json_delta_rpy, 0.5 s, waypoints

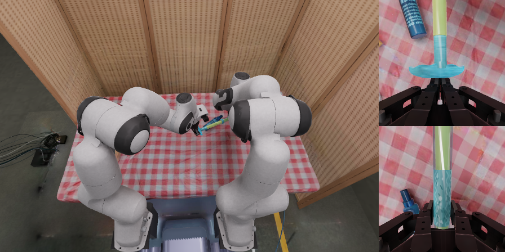R 523 -273 121, 0 -1 -100, -92 -40 1, 24. L 429 -63 113, 8 -18 -98, -92 -39 0, 2. Camera -191 -29 1116, 55 0 -84, 0 -100 0

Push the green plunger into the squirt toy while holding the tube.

{"right": {"grip": 0.00}, "left": {"position": {"x": 16.6, "y": -24.8, "z": -2.0}, "rotation": {"roll": 1.3, "pitch": 0.7, "yaw": 0.8}, "grip": 0.00}}
